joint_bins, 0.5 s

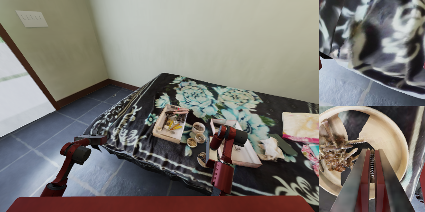R joints 121 -109 -69 -99 -31 121 85, 424 -302 22, -1 -1 -100, -93 36 0, 4. L joints -88 -86 109 -125 13 76 -17, 576 421 71, 74 1 -67, -1 -100 -3, 92. Torso joints 386. Base. Camera 88 2 720, 79 0 -61, 0 -100 0

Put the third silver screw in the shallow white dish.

125 128 128 128 130 124 128 46 128 128 128 128 128 128 128 254 128 128 128 128
